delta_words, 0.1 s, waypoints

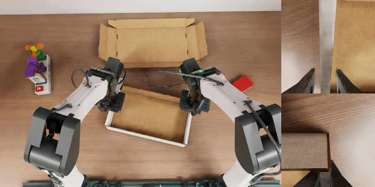R 182 847 250, 3 100 -9, 97 -5 -23, 9. L -120 847 264, 0 100 -3, 97 -1 -23, 29. Camera 886, -1 94 35, 100 1 0

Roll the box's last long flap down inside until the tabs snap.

R right 0 tipaway 0 close 9 L right 2 up 15 away 2 cw 1 open 1
